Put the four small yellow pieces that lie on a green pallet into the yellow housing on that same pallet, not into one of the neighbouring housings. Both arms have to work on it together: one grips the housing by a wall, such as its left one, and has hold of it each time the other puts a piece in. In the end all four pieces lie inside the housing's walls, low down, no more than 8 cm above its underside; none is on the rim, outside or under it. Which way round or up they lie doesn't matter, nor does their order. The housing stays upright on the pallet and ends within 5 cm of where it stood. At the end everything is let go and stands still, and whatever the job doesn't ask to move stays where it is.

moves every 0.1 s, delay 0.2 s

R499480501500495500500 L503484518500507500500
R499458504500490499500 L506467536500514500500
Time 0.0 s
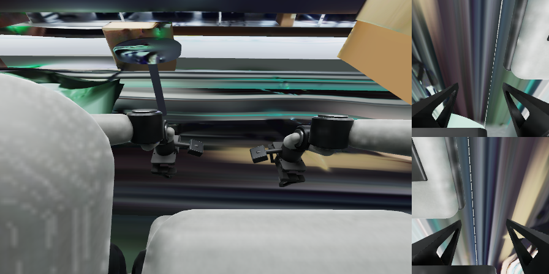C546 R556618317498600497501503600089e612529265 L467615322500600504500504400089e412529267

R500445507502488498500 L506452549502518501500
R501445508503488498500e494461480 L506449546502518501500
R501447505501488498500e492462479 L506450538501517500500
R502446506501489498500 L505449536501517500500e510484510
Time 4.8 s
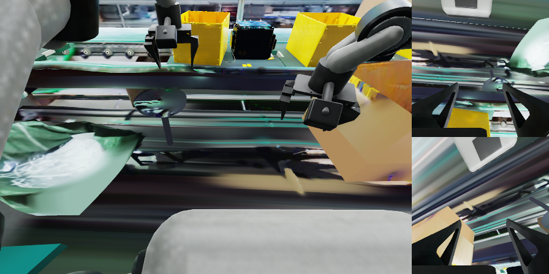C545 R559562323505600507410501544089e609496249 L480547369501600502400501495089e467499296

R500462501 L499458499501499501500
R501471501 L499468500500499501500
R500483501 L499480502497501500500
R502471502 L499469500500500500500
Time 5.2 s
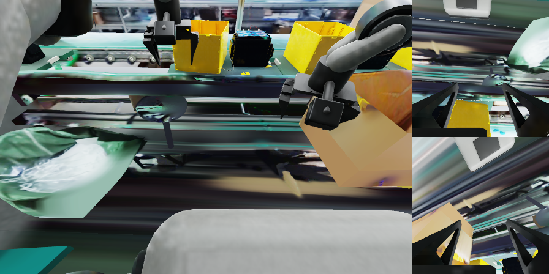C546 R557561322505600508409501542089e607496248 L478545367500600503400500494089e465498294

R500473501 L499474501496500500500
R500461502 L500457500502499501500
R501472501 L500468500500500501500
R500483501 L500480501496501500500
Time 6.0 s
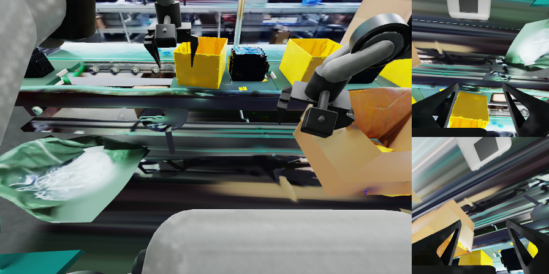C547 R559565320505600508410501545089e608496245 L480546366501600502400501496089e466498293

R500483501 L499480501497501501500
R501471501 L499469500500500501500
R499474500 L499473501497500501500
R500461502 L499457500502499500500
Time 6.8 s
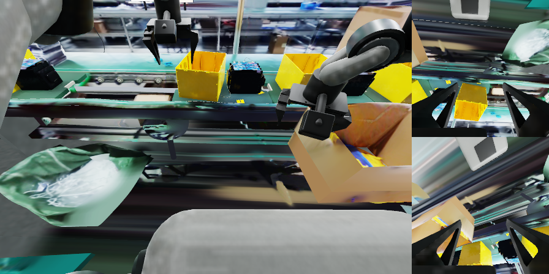C546 R559568321505599509410501544089e608497247 L479545366501600503400501495089e466498293

R498494501e500497500 L500497500e496497499
R499496501e500503498 L500497501e495501498
hold
R502504499 L497502500
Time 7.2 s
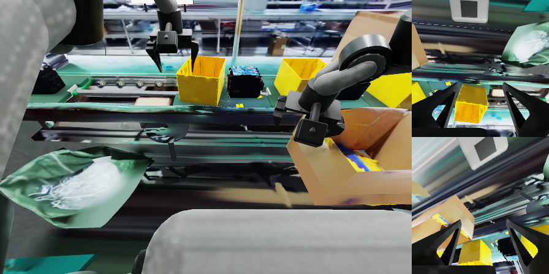C546 R557571324505599510409500542089e608497251 L478549368500600500400500495089e466500297

R502502500
R502501500
hold
hold
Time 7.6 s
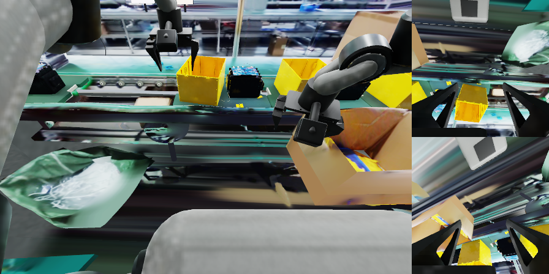C546 R557571324504599510409500543089e609497251 L478549368500600500400500495089e465500296

hold
hold
hold
hold
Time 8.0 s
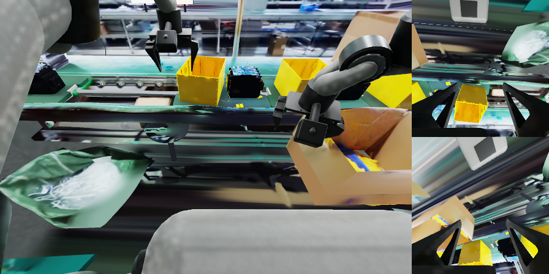C546 R558571324505599509410500543089e609498251 L478549368500600500400500495089e465500297

B505500500
B510501500
B515501500
B518501500
B519501500
B519502500
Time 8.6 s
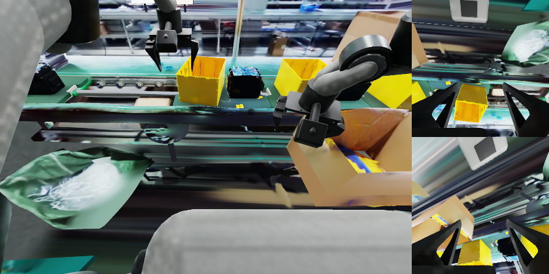C546 R558571324505599509410500543089e609498252 L478549369500600500400500495089e465500297

B519502500
B519502500
B519502500
B520502500
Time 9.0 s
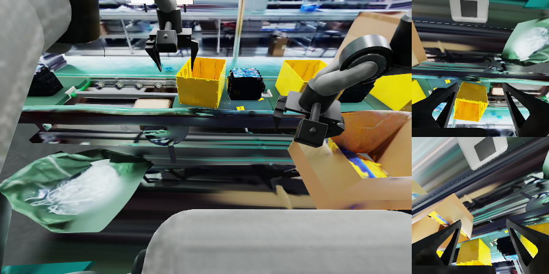C546 R558574323505599509410500543089e608500250 L478551368500600500400500496089e465502297

B520502500
B520502500
B520502500
B519502500
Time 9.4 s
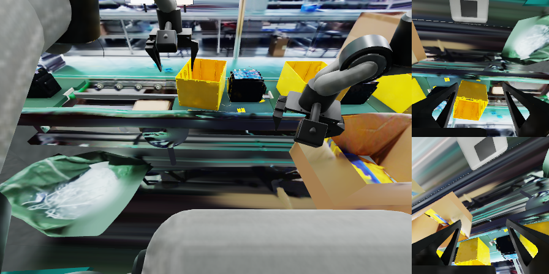C546 R561573324505599509410500544089e611499250 L482550370500600500400500497089e468501298

B519502500
B519502500
B519502500
B519502500
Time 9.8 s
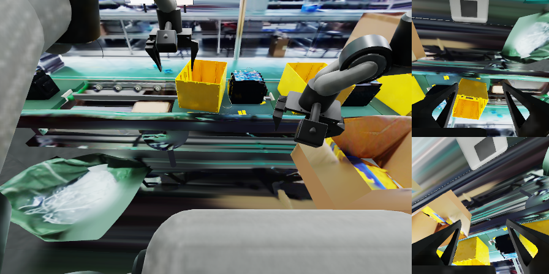C545 R553574321505599509410500543089e604500248 L473551366500600500400500496089e460502294

B519502500
B519502500
B520502500
B520502500
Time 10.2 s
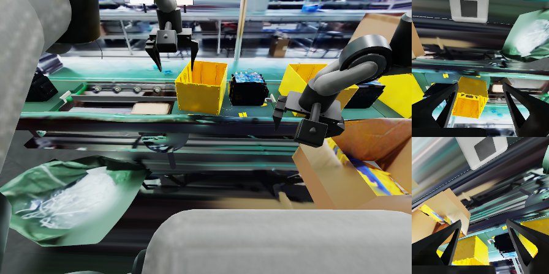C545 R555571326505599509410500543089e606498253 L475549371500600500400500496089e462500299

B520502500
B520502500
B519502500
B519502500
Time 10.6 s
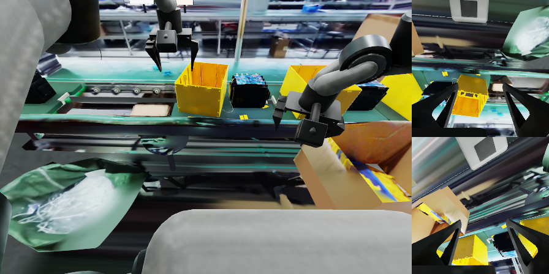C546 R558572323505599509410500544089e609498250 L479550369500600500400500496089e465500297

B519502500
B519502500
B519502500
B519502500
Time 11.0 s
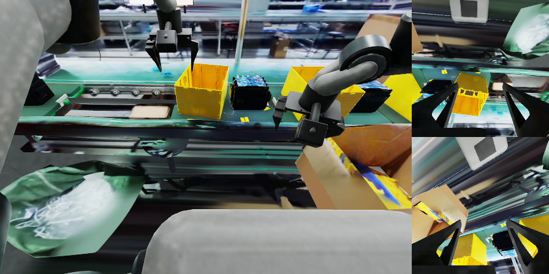C546 R559573325505599509410500543089e610499252 L479551369500600500400500495089e466501298

B519502500
B520502500
B520502500
B520502500
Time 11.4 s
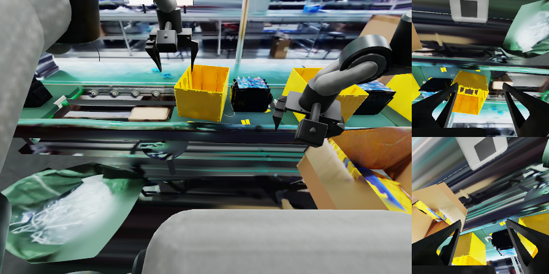C547 R561573321505599509410500544089e612500248 L482551367500600500400500497089e468502295

B520502500
B519502500
B519502500
B519502500
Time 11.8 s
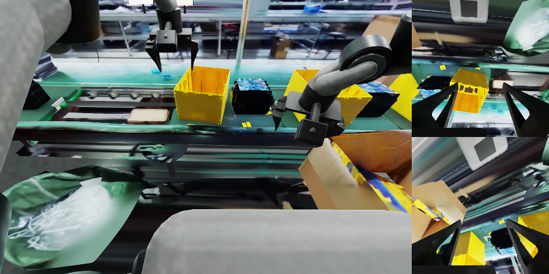C546 R558575326505599509409500542089e610501254 L478553371500600500400500495089e465503299

B519502500
B520502500
B520502500
B520502500
